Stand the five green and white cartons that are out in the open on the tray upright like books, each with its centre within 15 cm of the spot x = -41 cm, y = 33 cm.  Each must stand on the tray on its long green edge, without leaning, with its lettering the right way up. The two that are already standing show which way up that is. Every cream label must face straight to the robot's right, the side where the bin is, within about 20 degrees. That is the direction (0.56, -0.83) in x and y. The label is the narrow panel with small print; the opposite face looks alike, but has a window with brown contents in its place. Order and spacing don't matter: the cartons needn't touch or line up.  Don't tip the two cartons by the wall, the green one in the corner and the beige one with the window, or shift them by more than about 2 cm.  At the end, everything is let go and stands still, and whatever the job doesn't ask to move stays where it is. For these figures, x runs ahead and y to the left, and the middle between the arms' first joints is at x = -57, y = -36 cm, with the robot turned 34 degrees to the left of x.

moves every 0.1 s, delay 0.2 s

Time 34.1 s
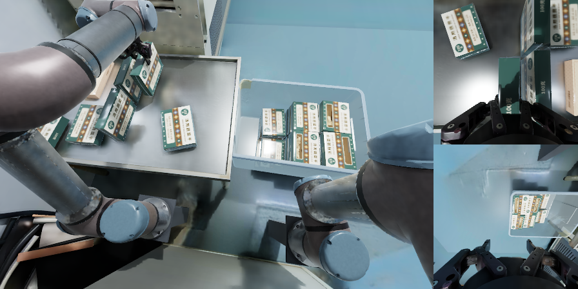C570 R682609302509587549401501516088 L404653410500600500401500516045

L490519501
L495512500
L497508500500500501514
L499505499499500501510
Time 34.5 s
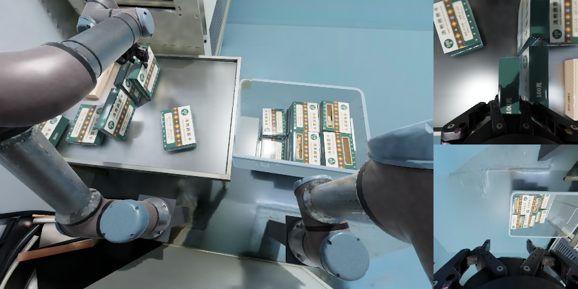C570 R682609302509587549401501516088 L399658411500600500401500514045

L499503499499500501510
L500502499500500500510
L500501500500500500505
hold
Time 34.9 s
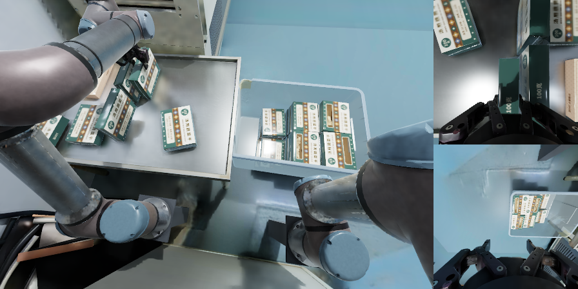C570 R682609302509587549401501516088 L398660411500600500401500514050

hold
L500488500
L500477500
L498463498
L495451498
L478453489499500500500
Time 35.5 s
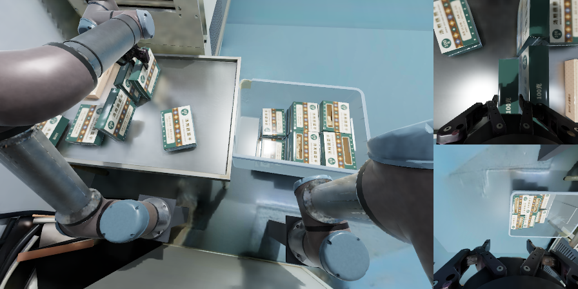C570 R682609302509587549401501516088 L398658411500600500401500514055

L461458481498500500500
L436472469496500500500
L417484460495500500500
L404498454494499500500
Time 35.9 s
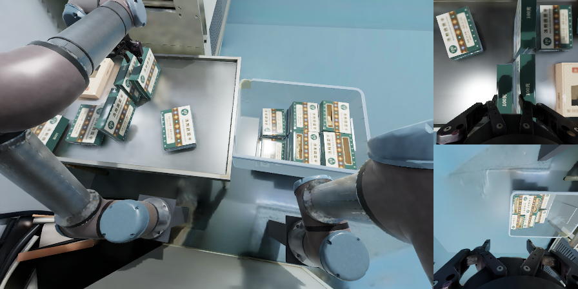C570 R682609302509587549401501516088 L394648409500600499401500514055

L396508451493499501500
L395523448490498501505
L397535448488498501505
L406547448488498501505
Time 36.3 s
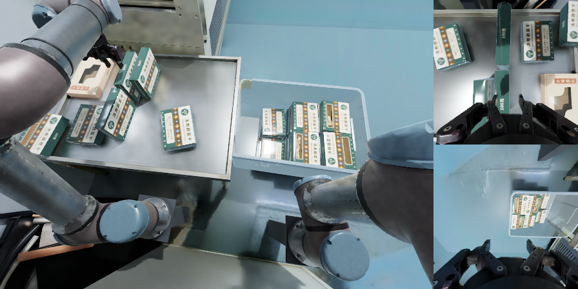C570 R682609302509587549401501516088 L372647399499600494401500514055

L415554450488498501505
L432550458491499501500
L447545464492499501500
L465532475495499501500
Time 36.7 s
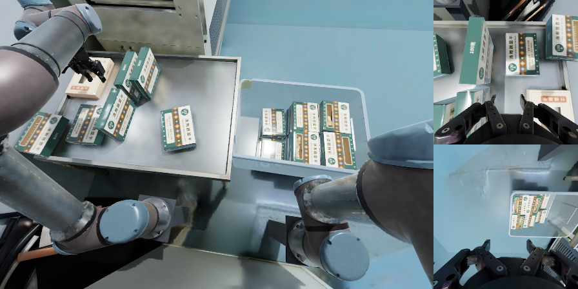C570 R682609302509587549401501516088 L349657387499599485401500512060

L479520484497500501500
L488511491
L494505496
L497502498
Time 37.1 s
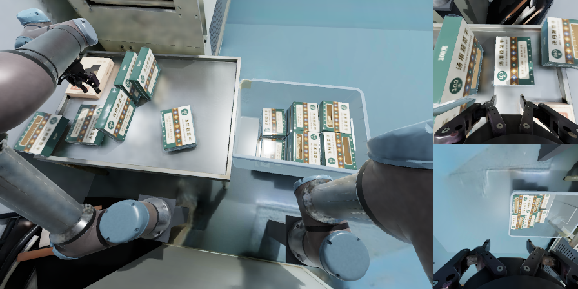C570 R682609302509587549401501516088 L340665381498598480401500511060

L498501499
hold
hold
hold
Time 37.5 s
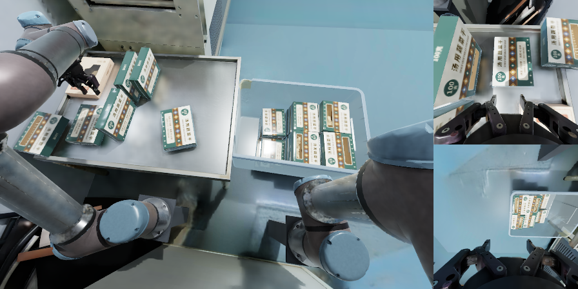C570 R682609302509587549401501516088 L339666379497598479401500512060

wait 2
L500511498
L500522497
L500534494
L499542493
L499544493
L499543493
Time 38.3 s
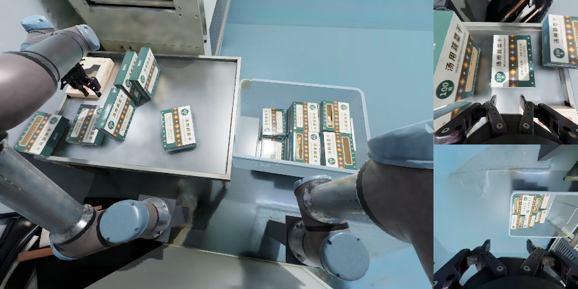C570 R682609302509587549401501516088 L338671379497598479401500512060

L499537491
L499532488
L498522482
L498514477
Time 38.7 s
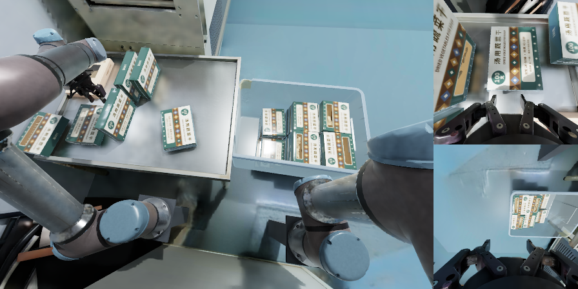C570 R682609302509587549401501516088 L338681377497598479401500512060

L497508468
L496502460
L495499455
L495499452
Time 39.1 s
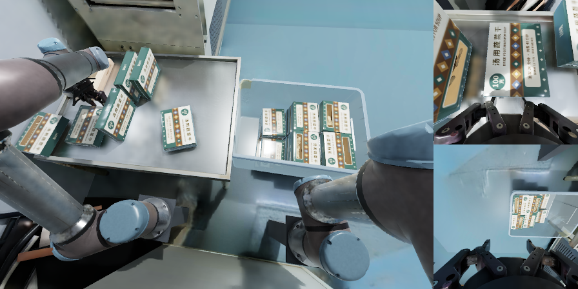C570 R682609302509587549401501516088 L338686372498598479401500512060

L495498457
L496498463
L497498472
L498499480
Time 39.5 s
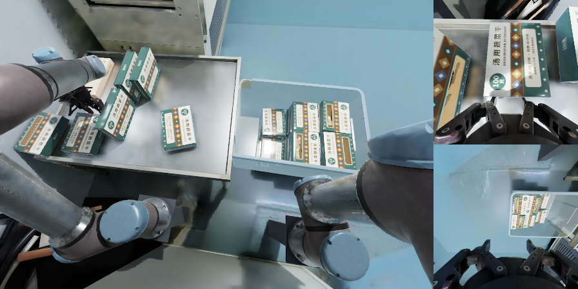C570 R682609302509587549401501516088 L336686361498598479401500512060

L498499487
L499499493
L499499496
L500499496
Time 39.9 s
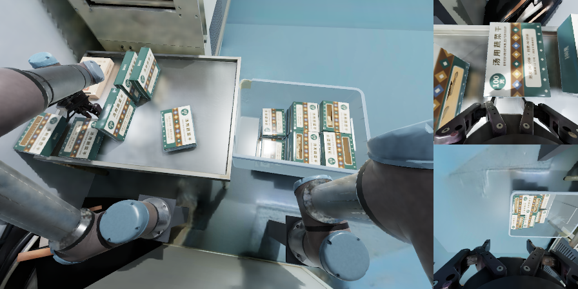C570 R682609302509587549401501516088 L336686356497598479401500512060

L499499496
L499499496
L499500497
L499500497
L499496498500497502500
L499492498500494504500
L499488499500492507500
L499485498500492510500
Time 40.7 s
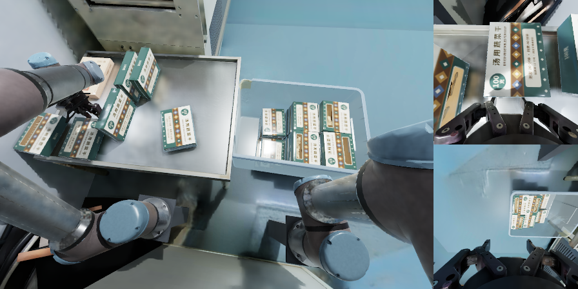C570 R682609302509587549401501516088 L336685355497598480401499511060

L498483498500492514500
L498481497500492517500
L497482496499492520500
L496482495499491523500
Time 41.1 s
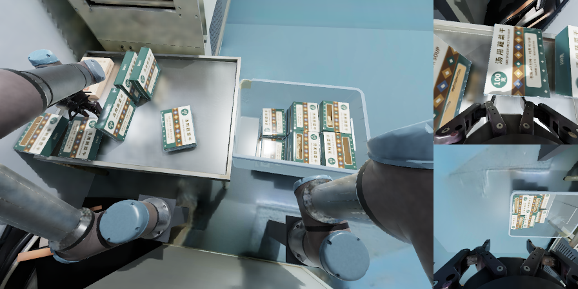C570 R682609302509587549401501516088 L335682356491598480400492505060

L495484495498490525500
L494485495498490527500
L494486494497489528500
L493486493496489528500
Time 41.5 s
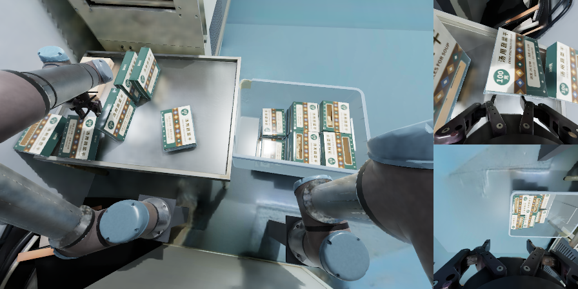C570 R682609302509587549401501516088 L334678355475594479403474498060

L493486491493494527500
L494487489490499527500
L494487487488504526500
L495488487486508526500
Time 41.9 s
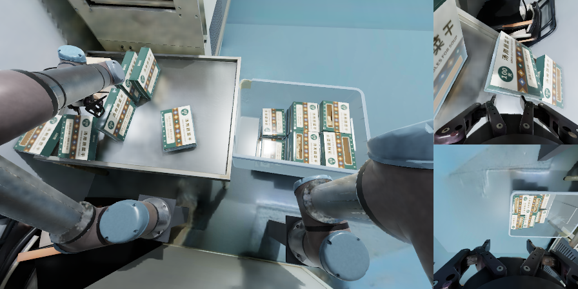C570 R682609302509587549401501516088 L333674354456586473412452492060

L497482488486510526500
L500476489486510526500
L501468486493502526513
L502461484501495526513
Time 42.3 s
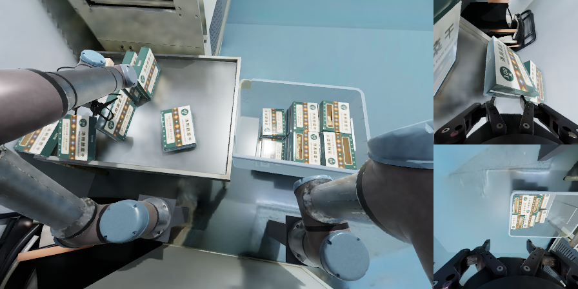C570 R682609302509587549401501516088 L331671351437571467425434501060

L502457479511486525516
L503456474517479524516
L505461469524474519500
L506465466529472515500
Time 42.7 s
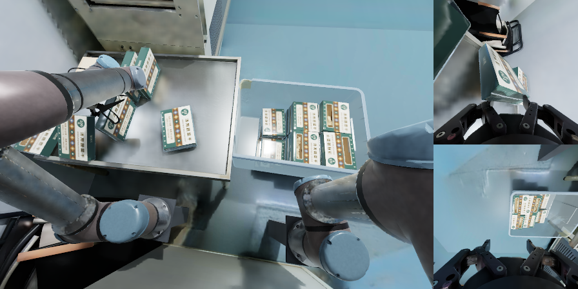C570 R682609302509587549401501516088 L332663347425555464441420501073

L508470465533470512500
L509475463536470509500
L511481461537469507492
L512485461539470506492
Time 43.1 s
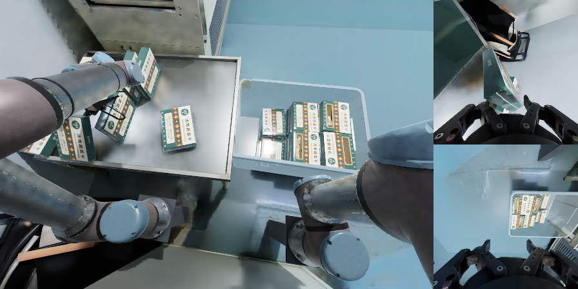C570 R682609302509587549401501516088 L333654340426553459455415471076

L514489463539470505483
L515491463540470504483
L514493468536473502482
L513494472532477500482
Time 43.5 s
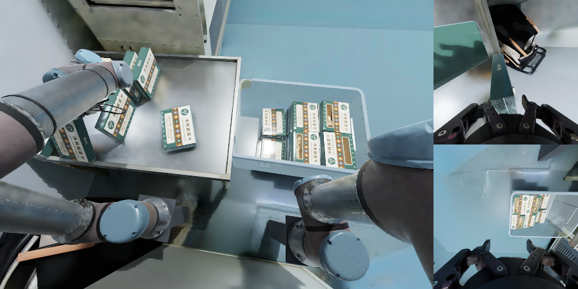C570 R682609302509587549401501516088 L336650330433562460472428436069

L509496481523484499460
L506497488515490499460
L503497494509494499460
L502497497505497499460
